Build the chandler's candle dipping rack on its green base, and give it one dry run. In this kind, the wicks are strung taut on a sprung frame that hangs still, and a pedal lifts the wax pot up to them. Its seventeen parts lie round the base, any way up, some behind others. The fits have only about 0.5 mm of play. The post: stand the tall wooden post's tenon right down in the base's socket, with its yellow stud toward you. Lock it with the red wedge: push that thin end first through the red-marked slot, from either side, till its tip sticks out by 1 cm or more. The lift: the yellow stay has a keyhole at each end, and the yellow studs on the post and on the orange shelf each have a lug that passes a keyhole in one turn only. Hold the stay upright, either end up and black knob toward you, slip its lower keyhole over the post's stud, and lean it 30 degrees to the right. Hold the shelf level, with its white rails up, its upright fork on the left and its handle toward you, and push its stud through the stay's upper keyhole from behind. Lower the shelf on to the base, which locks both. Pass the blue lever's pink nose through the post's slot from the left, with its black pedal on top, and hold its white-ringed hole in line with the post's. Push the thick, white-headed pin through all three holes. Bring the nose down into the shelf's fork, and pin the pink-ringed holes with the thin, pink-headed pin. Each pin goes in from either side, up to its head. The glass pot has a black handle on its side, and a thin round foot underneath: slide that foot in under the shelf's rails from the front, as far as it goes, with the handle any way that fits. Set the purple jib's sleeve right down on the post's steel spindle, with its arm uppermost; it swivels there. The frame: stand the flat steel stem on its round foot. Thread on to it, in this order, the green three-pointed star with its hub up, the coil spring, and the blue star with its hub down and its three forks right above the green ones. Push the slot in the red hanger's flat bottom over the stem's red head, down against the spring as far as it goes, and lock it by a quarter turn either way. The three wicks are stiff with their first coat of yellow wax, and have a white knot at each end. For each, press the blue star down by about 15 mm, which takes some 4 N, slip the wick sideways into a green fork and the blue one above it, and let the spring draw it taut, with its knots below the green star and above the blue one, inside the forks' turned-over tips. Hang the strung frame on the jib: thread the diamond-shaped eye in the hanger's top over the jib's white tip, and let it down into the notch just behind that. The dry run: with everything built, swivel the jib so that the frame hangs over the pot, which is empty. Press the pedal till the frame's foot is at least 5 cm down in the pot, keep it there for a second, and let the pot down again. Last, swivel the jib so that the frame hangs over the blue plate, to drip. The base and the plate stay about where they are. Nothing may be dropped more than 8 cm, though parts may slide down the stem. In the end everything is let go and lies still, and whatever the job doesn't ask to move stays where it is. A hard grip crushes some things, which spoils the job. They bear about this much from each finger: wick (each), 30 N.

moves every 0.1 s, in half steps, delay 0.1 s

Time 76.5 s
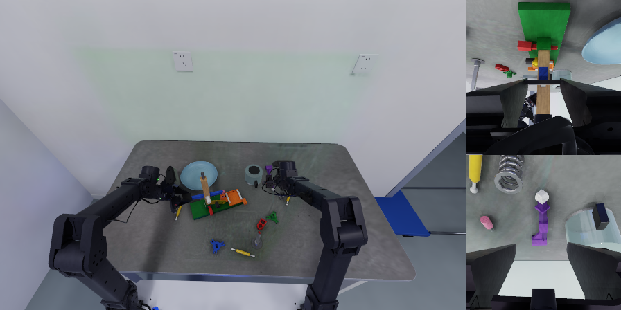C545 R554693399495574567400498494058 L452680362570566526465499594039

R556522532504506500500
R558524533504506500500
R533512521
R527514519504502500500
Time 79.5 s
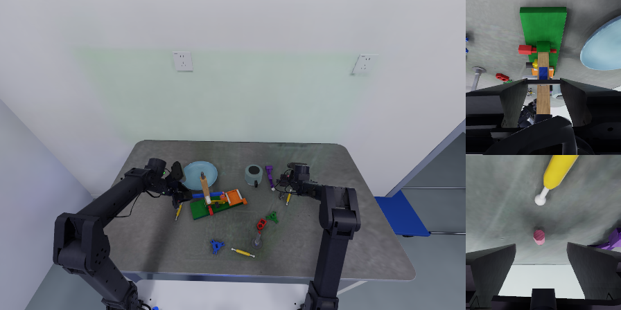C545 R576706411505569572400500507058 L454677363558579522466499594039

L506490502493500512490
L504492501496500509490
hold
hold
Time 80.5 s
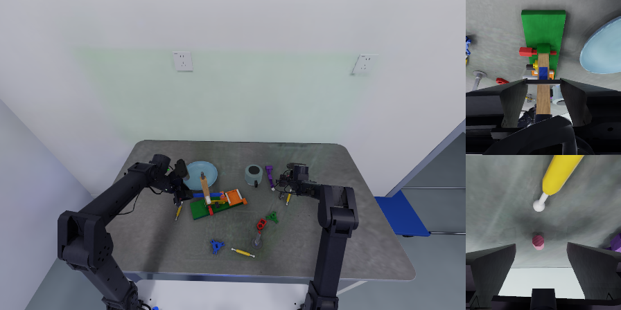C545 R576708412505570572400500507058 L454675363552583520466499594040

R500504517
R501506513
R500508511
R502508511
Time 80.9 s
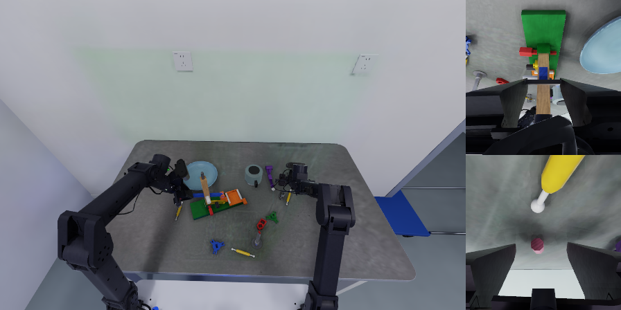C545 R576711415505570572400500507058 L454675363552583520466499594040

R502506511
R502504507500500500460
R502500505500500500460
R500498504500500500460
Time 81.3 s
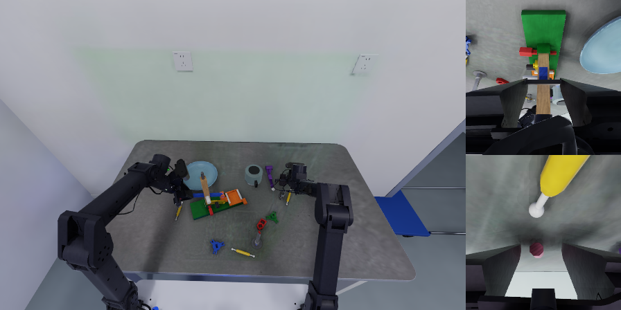C545 R576712416505570571400500507036 L454675363552583520466499594040

R501498503500500500474
R502500501500500500487
R500498500500500500488
R499498502500500500488
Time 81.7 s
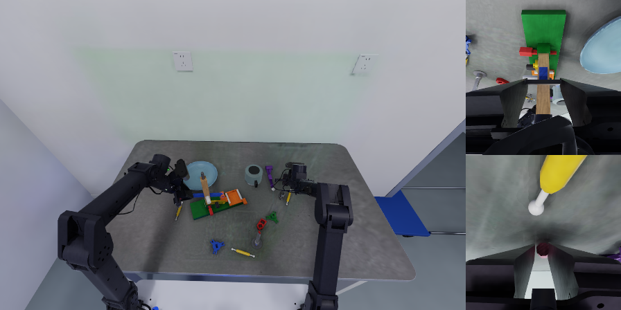C545 R575712416505570572400500507014 L454675363552583520466499594039

hold
hold
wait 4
R498470499 L502500501499500502490
R497440497
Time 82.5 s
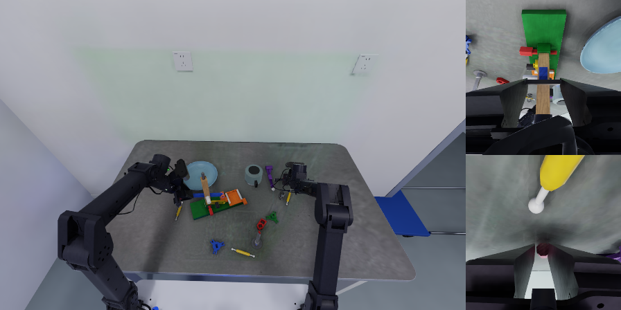C545 R576712416505570571400500507014 L454675363552583519466499594039

R498444499
R478454490504498501490 L499498502499500504490
R460474470499496502490 L500498500498500506490
R445474460500492500490
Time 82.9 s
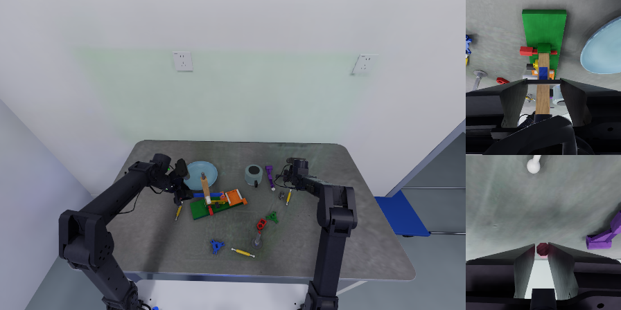C545 R575703416504569572400500506014 L455675363552583519466500594040

R440472460504492500490
R442478461504494500490
R441478463504494501490
R441476463506494502490
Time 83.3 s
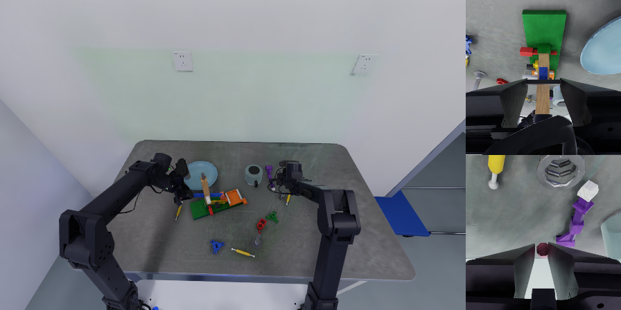C545 R562699407499569572400499499014 L455675363551584519466500594039

R442478461506494500490
R442480461506494500490
R442482461506494500490
R444482462506494502490
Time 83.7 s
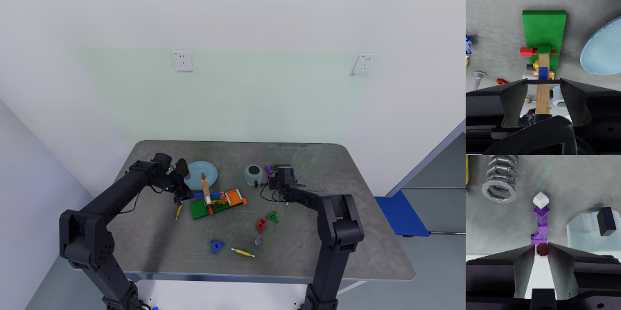C545 R550696399495568573400499494014 L455675363551584519466500594039

R442484461506494502490
R442484461506494502490
R442486461506494500490
R443486459506494500490
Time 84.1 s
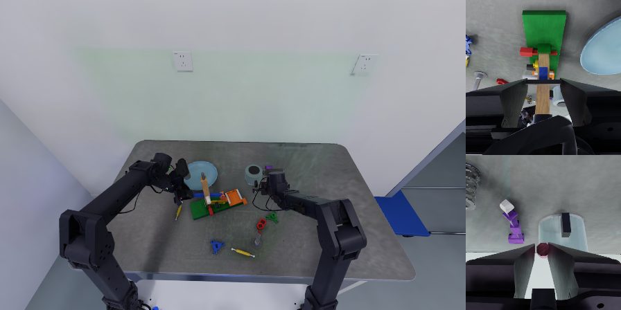C545 R539694391490566574401499488014 L455675363551584518466500594039

R443488459506494502490
R443488459506494502490
R442490461506494502490
R442490461506494502490
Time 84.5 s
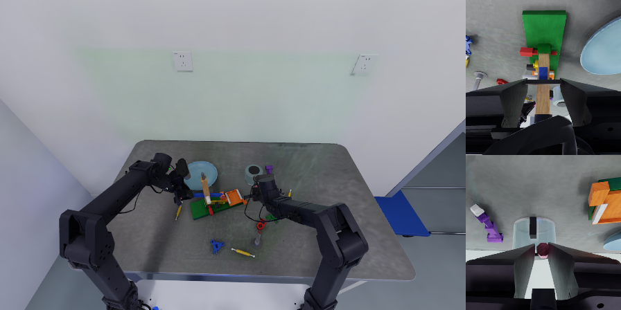C545 R529693384486565575402499483014 L455675363551584518466500594040

R443492459506494502490
R443494459506494502490
R442494461506494502490
R444496462504494501490
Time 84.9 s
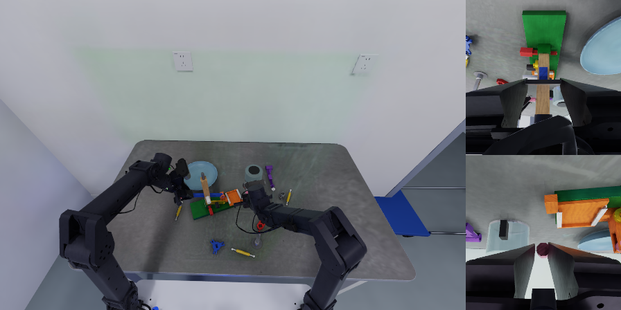C545 R517693376481563575403499476013 L455675363551584518466500594040

R445496460506496502490
R445498460506496502490
R448500461506496502490
R469500475
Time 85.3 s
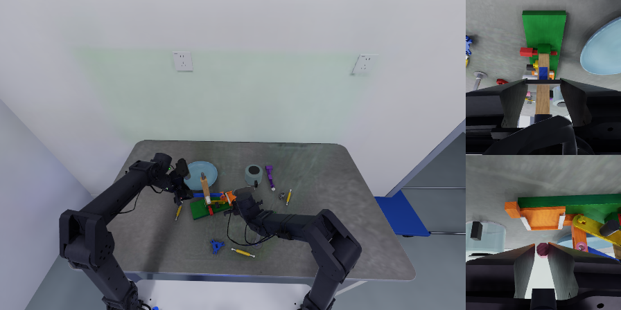C545 R504693368476561575405499470013 L455675363551584518466500594040

R475502480502498501490
R479502483
R475504482504498501490
R478502485
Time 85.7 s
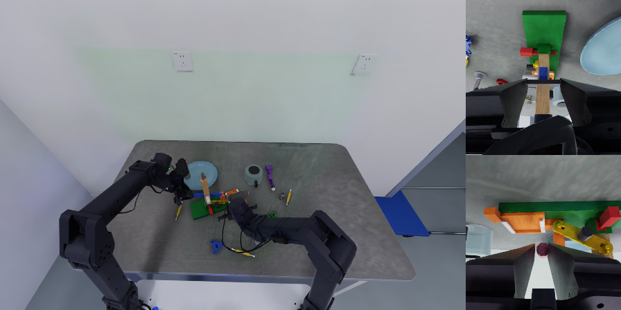C545 R498694363474561575405499468013 L455675363551584518466500594040

R486498491
R490498498
R490498505502500501490
R488498508
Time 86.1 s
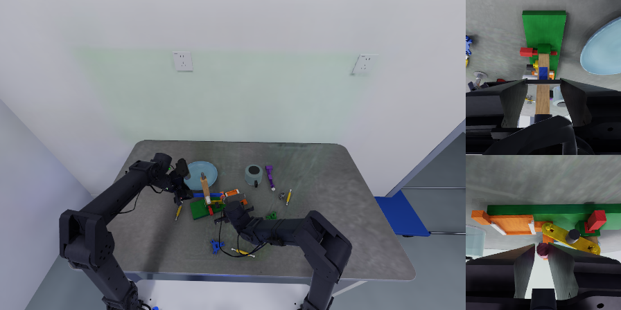C545 R495695362473560575406499467013 L455675363550584518466500594040

R486496508
R486496508
R490494505
R495496502
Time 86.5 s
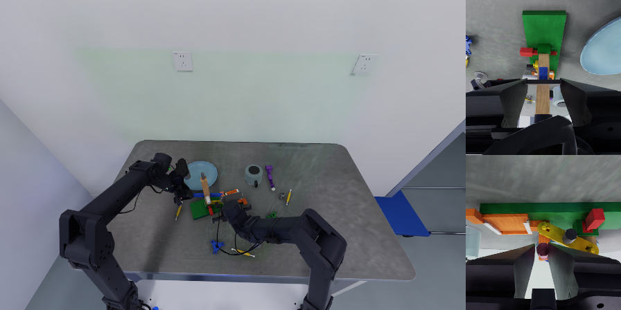C545 R493696363473560575406499466013 L455675363550584518466500594040

R499496502
R502496501
R500496500
R500496500
R502496501
R502496501
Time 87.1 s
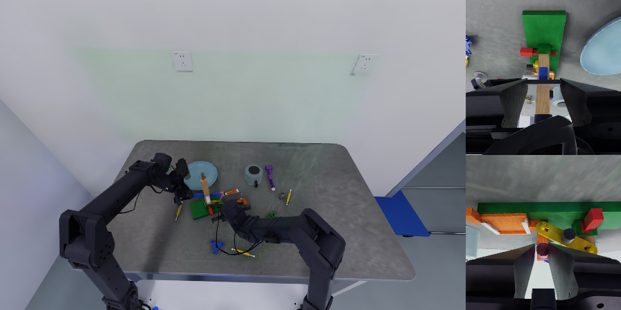C545 R492696363473560575406499466013 L455675363550584518466500594040

R502496501
hold
hold
hold
